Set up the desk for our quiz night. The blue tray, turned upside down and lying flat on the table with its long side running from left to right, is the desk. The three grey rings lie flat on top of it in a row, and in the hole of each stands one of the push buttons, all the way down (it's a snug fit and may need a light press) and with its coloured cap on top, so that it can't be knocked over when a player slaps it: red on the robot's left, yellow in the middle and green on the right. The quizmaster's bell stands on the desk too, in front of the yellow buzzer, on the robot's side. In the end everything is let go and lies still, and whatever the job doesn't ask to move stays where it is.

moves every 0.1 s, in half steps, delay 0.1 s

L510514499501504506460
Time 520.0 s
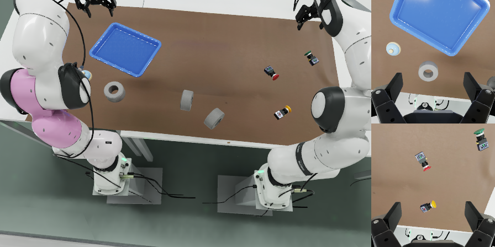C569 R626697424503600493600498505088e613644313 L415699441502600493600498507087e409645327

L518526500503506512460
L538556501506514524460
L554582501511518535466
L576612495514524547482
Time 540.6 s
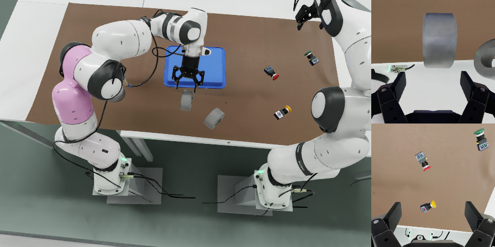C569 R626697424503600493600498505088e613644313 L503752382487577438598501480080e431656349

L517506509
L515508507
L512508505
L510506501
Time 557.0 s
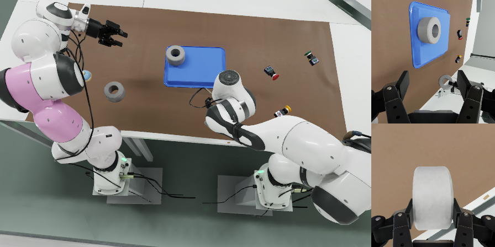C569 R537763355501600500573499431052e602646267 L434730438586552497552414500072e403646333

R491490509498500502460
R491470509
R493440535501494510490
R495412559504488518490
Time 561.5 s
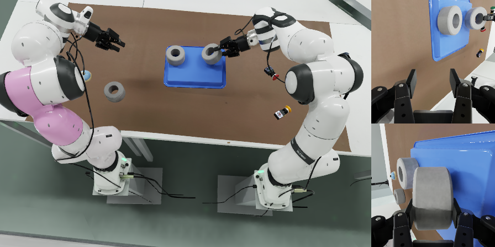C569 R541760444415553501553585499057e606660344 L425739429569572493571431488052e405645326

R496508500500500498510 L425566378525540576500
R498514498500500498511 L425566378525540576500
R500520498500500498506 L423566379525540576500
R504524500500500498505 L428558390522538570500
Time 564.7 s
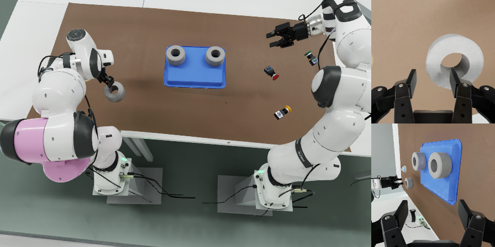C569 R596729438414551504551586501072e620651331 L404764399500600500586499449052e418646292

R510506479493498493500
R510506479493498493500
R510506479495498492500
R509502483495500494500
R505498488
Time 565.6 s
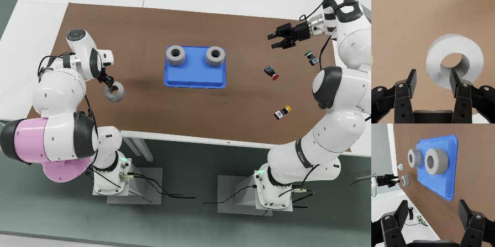C569 R598729435416554502554584500072e620650329 L404764399500600500586499449052e418646292

R498504498
hold
hold
hold
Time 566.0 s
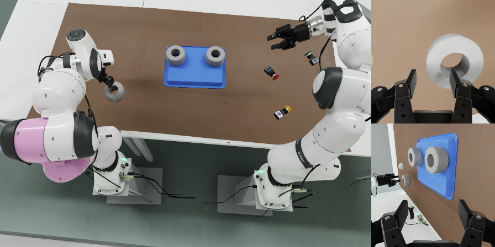C569 R597730435415553501553585499072e620650329 L404764399500600500586499449052e418646292

hold
hold
hold
hold
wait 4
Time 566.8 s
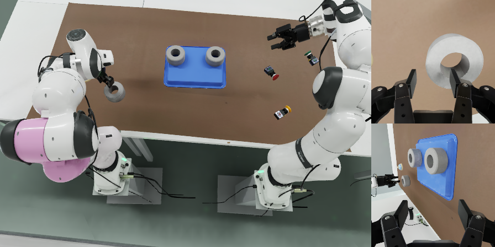C569 R597730435416554502554584499072e620650329 L404764399500600499586499449052e418645293

L502516500
L504532502
L504552502
L504568502
L502568500
L502558498
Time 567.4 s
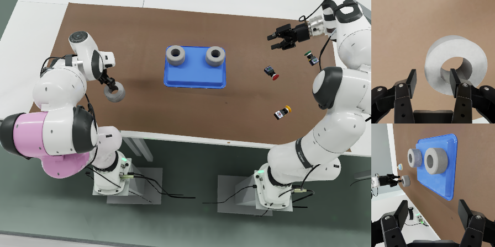C569 R597730435416554502554584499072e620650329 L404769399501600498586499448052e418645297

L502538498
L502522498
L500512498504498502460
L500508498504498502460
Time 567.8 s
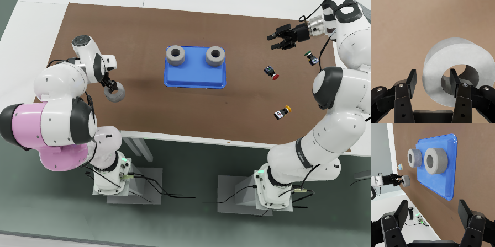C569 R597730435416554502554584499072e620650329 L404775399501600498586498449051e416644302

L500506498502500502460
L500506496502500500464
L500504496502500500469
L500504496502500500469
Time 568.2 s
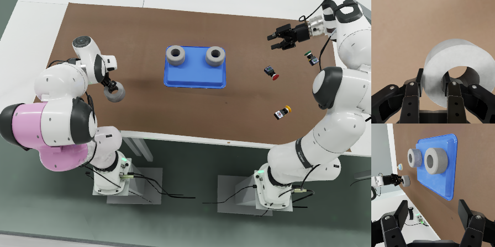C569 R597730435416554502554584499072e620650329 L404775399501600498586498449031e416644301

L500486496502500500469
L502466498
L523434506502506500490
L543402514502512500490
L594394536500524500490
L633398554500536500490
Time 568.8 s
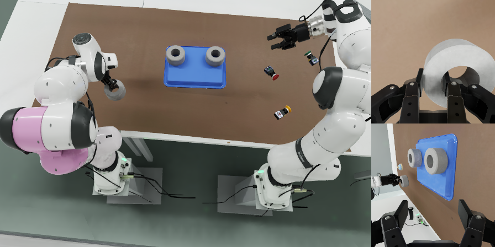C569 R597730435416554502554584499072e620650329 L407769401500600499584499446031e417644299

L663414565500542498490
L673428571498544498490
L675442574494544497490
L674450579492544497490
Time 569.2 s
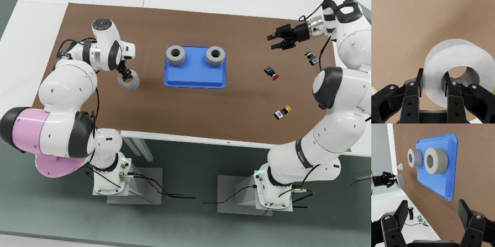C569 R597730435416554502554584499072e620650329 L430757409498600503571503430031e417645298

L672458585490546497490
L669462589490546499490
L669468591490548499490
L669472593490548499490
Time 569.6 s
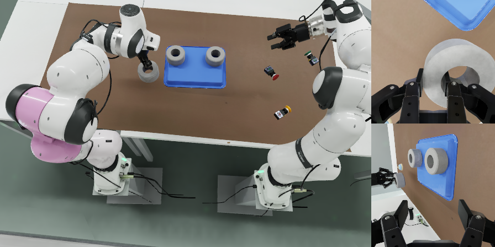C569 R597730435416554502554584499072e620650329 L456750418500600503553503415031e417644311

L671478595490548501490
L671482595492548501490
L672488597492548501490
L672490597492546501490
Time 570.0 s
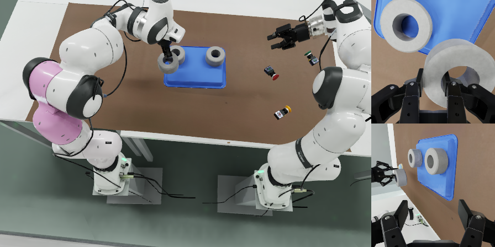C569 R597730435416554502554584499072e620650329 L485746430500600502527502404031e420648334

L657494594492542501490
L647498591492540501490
L614518580492532501490
L587538568494526503490
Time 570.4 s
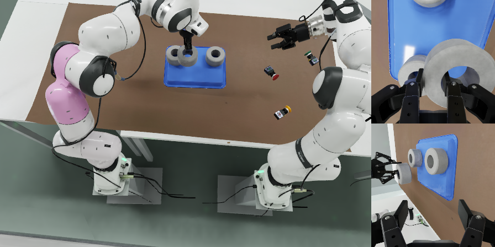C569 R597730435416554502554584499072e620650329 L509746440501600501507501400031e426657353

L547562552494518503490
L520574538496512504490
L499576530496508504490
L493574529500506502490
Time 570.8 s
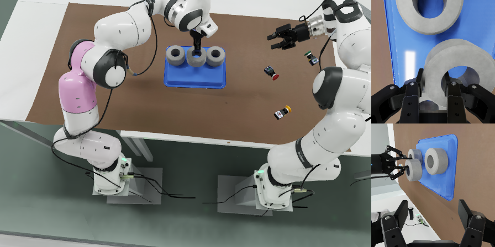C569 R597730435416554502554584499072e620650329 L516758443500600498501498400031e431666363

L490556527
L488542523502504504490
L485522530502504504490
L485508537502504504490
